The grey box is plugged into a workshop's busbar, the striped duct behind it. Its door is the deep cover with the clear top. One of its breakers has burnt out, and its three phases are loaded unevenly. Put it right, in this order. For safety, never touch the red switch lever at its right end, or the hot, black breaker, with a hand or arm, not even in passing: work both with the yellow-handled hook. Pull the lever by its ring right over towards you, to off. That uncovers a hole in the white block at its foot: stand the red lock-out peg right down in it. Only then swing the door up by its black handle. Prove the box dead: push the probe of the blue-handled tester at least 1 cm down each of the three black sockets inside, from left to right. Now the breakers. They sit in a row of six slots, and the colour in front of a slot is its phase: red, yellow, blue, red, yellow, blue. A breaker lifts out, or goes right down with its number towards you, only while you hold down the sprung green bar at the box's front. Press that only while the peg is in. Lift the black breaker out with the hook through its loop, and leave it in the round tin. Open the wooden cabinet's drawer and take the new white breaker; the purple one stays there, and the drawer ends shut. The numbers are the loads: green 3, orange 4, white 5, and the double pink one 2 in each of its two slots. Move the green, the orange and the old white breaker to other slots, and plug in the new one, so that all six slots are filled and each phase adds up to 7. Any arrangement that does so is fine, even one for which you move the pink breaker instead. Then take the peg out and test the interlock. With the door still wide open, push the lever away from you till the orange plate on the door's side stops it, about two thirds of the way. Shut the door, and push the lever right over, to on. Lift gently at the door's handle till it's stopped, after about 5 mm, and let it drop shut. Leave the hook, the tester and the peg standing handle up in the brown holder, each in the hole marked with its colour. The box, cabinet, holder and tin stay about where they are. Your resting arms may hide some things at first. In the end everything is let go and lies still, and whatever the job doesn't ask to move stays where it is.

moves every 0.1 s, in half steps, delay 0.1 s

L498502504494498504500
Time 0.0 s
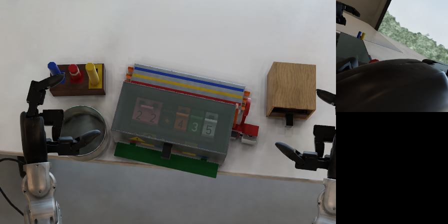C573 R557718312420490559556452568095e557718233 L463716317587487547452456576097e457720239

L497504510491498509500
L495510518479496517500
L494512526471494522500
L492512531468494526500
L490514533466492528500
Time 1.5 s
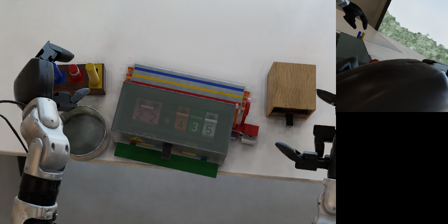C573 R557718312420490559556452568095e557718233 L460724334569560540457489590054e449709261

L479516517475490520490
L479512513479492517486
L481508515483494515489
L483504517483492517492
L483504517485492517500
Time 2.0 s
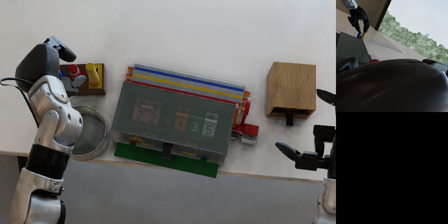C573 R557718312420490559556452568095e557718233 L459728338559575530455500589033e451703270

L485502515485494515500
L485502515487494515500
L487500511493494510500
L491496509496496506500
L492490507
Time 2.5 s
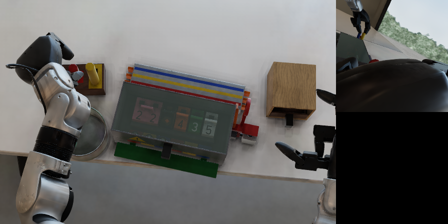C573 R557718312420490559556452568095e557718233 L457730340551583523452505588032e454698275

L494486506
L496486506
L495486508
L494488506
L496494504
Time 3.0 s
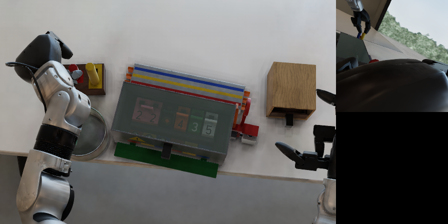C573 R557718312420490559556452568095e557718233 L457729341550583523452505587032e455698276

hold
hold
hold
hold
L502502504502502500500
L507506508
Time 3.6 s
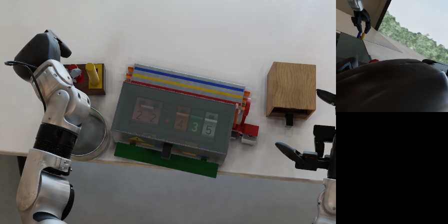C573 R557718312420490559556452568095e557718233 L457729341550583524451504587032e455698276

L504520506
L502534502
L502542500
L502546498
L502542498
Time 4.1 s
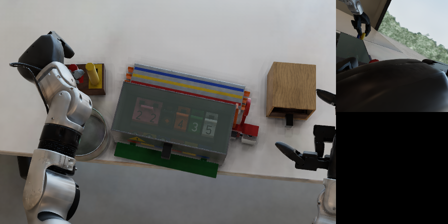C573 R557718312420490559556452568095e557718233 L457734343549583525452502588032e457699276

L500536496
L500524496500500496470
L502514496500500498470
L504510496498500498482
L504510496498500498487
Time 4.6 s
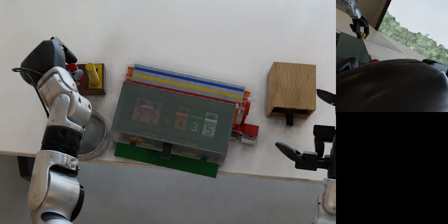C573 R557718312420490559556452568095e557718233 L457738343550583525452502588017e458700276

L504510496498500498487
L504508496498500498487
L504500494
L504492494
L504480496
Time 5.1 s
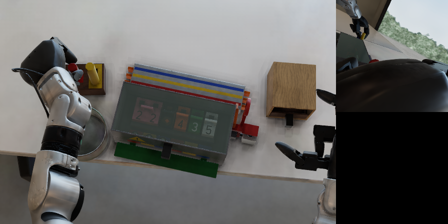C573 R557718312420490559556452568095e557718233 L457738342550583525452502587017e458700276

L504468498
L504456500
L502446502
L502448502
L502456502
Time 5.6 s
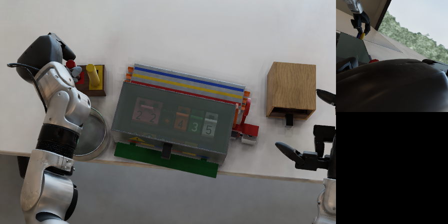C573 R557718312420490559556452568095e557718233 L457731342551583524452504587017e456698276

L502472502
L500484502
L498490502
L498490504
L496492504
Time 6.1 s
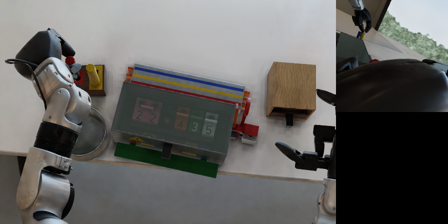C573 R557718312420490559556452568095e557718233 L458727342551583524452504588017e455697276

L496492504
L498494502
hold
hold
hold
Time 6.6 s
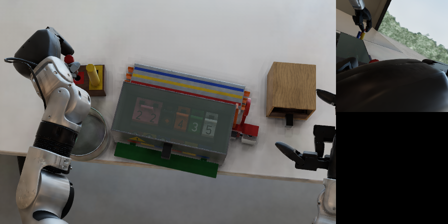C573 R557718312420490559556452568095e557718233 L457726342550583524452503588017e454697276

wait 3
L500496494502506504490
L499492488507510508490
L502488474511518515490
L508484465515524521490
L514480463518530523490
L522478465520532523490
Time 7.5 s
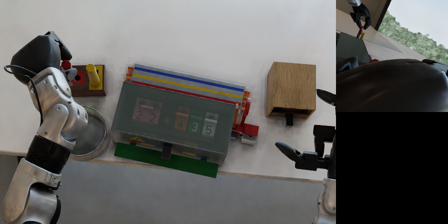C573 R557718312420490559556452568095e557718233 L457724337544586525463492592017e449699271

L526480468520534525490
L528480470522532525490
L530482472522532525490
L532486472520532525490
L534488474520530527490
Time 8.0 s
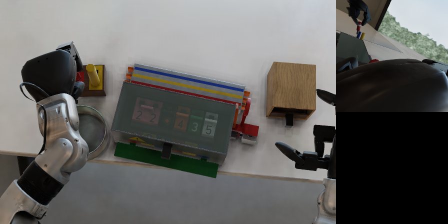C573 R557718312420490559556452568095e557718233 L462720330534590528490474596017e442701264

L537490476520530527490
L539492477520530527490
L539496477520530525490
L539498479520530525490
L539500481520530527490
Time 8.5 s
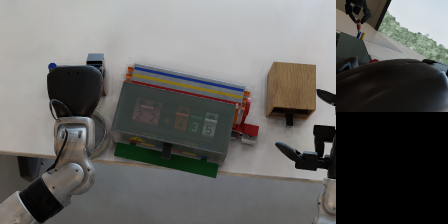C573 R557718312420490559556452568095e557718233 L471718325523591534520461590017e440700261

L539500483520530527490
L539502483518530527490
L539500485520530527490
L541502487520530527490
L539504487520530527490
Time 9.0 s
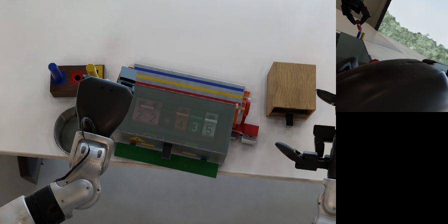C573 R557718312420490559556452568095e557718233 L481718321513589543549457575017e439699260

L537506490518530527490
L535508490518528527490
L534510492518528527490
L532512494518528527490
L530512494518530527490
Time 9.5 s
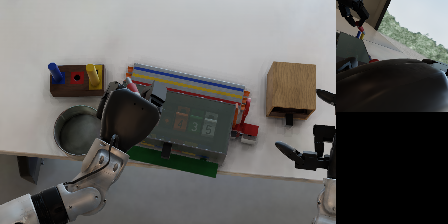C573 R557718312420490559556452568095e557718233 L489719319507584553574460554017e440699262

L528514494518530525490
L526516494516530525490
L522516497516530527490
L520516497516530527490
L514518497518528527490
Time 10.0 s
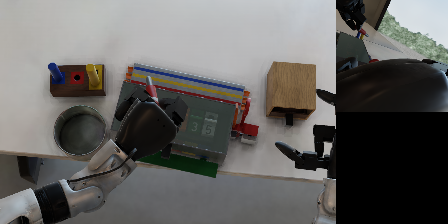C573 R557718312420490559556452568095e557718233 L496721317505578563592472528017e440697264

L510520497516528527490
L506520498516530527490
L504520500516530525490
L500524500514526523490
L498526500513522521490
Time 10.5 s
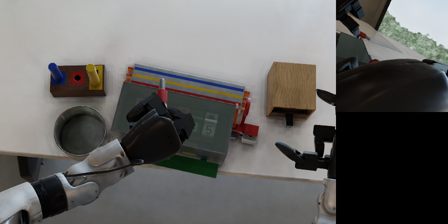C573 R557718312420490559556452568095e557718233 L499724316506569572599490501017e440695266

L496518502507514514490
L496516504502506506490
L496516504
L494518504500498500490
L494520504
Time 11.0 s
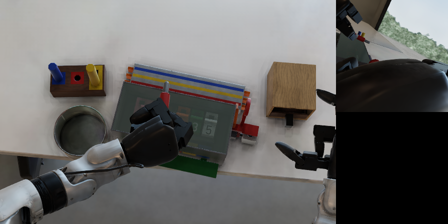C573 R557718312420490559556452568095e557718233 L499728316508566575600499491017e441695267

L496514504
L496512504
L496512502
L496510502
L496506504
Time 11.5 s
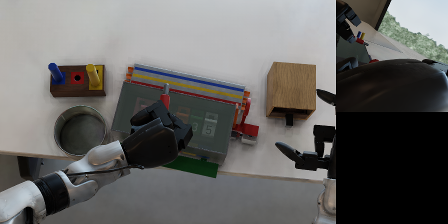C573 R557718312420490559556452568095e557718233 L499731316507566575600500490017e441696267

L496502504
L496502502
L496502502
L496502502
L496500504
